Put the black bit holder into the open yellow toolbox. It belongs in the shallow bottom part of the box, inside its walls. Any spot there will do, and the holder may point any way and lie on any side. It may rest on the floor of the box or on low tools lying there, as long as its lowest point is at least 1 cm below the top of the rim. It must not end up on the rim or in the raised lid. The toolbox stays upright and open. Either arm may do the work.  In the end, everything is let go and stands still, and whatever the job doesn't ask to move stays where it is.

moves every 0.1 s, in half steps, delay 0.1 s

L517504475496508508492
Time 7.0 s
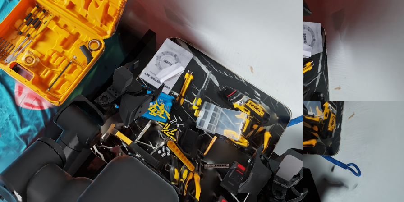C571 R595800316538557573588501453105e547796211 L504804382568529567571497429105e413798280

L534508450495516516492
L541500446495518516494e476496542
L541502446494516515490e481496549
L543504441495518516492
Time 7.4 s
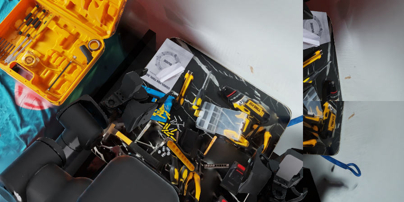C571 R595800316538557573588501453105e547796211 L509807373570539559564500423097e411798285

L541506442494518515494
L540504444494518515491
L542508443495520516492
L543506445495518516494e527502548
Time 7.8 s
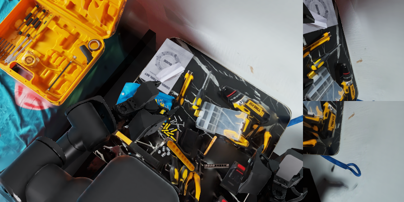C571 R595800316538557573588501453105e547796211 L517809361572551548554504416087e413798292

L541510446495518516490
L542510443495520516491
L539512447495518516494
L540514444494516515491
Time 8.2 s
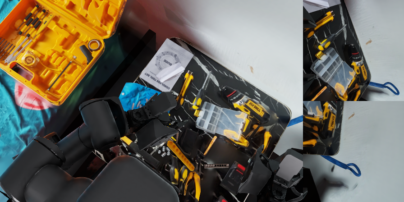C571 R595800316538557573588501453105e547796211 L525812350570562536542506409076e420798301

L541518442493518517492
L542518443493518517494
L541516448495516516490
L538524449494518519492
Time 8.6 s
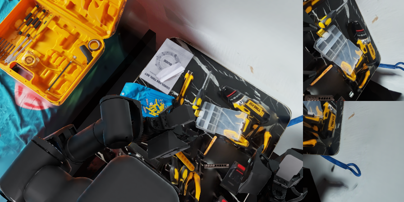C571 R595800316538557573588501453105e547796211 L533815338566570525530506405067e430798309

L537526447492518520494e550472572
L536526452494518519490
L536528452496518518491
L536526450495516516494
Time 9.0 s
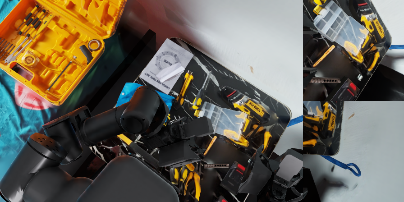C571 R595800316538557573588501453105e547796211 L540820327559580514518504402056e439793321

L521518470498510511500
L517514475497508510492e525482525
L519514475497508510492e526480527
L518516477499508509494
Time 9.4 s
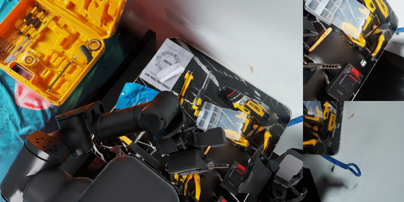C571 R595800316538557573588501453105e547796211 L545824320553584507510502400048e447790325

L514512480498506507500
L511508482498506505500
L508508487499504504500e508478531
L509506489499504504500e507472538
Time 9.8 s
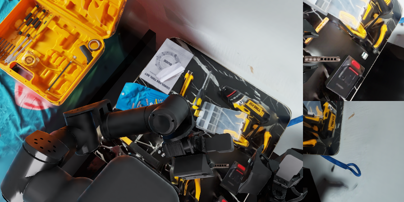C571 R595800316538557573588501453105e547796211 L548826316550587503505501400045e452788326

L506508494499504504500
L508508491499504504500
L508506491
L504502494e503482522
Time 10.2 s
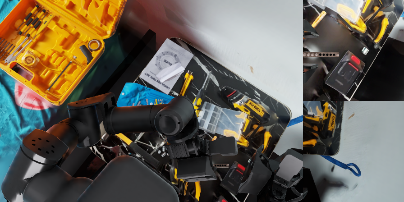C571 R595800316538557573588501453105e547796211 L549827314547588501503500400045e454784331

Le498482524
L499502504
hold
hold
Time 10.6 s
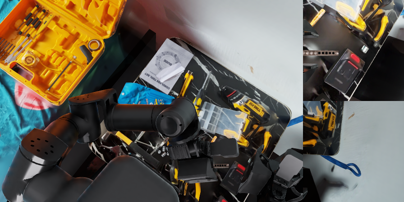C571 R595800316538557573588501453105e547796211 L549827313547588501502500400045e454782333

hold
L516524497500502500482
L533548491500502500482
L528544488501500502487
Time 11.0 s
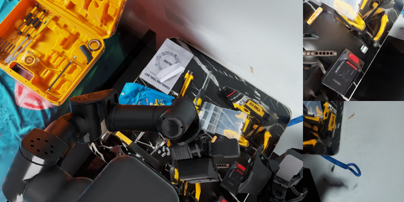C571 R595800316538557573588501453105e547796211 L552831313547588501502500400035e455782333

L512532492e508482518
L504526499e498480526
L498524505
L498516501
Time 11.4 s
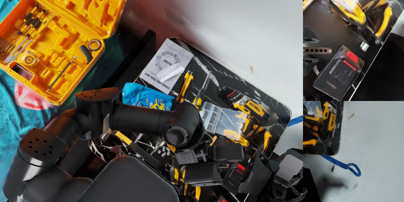C571 R595800316538557573588501453105e547796211 L554837312547588501502500400027e457780335

L500506500500500500474
L498502501500500500474
L498500501500500500484
L500500500500500500489
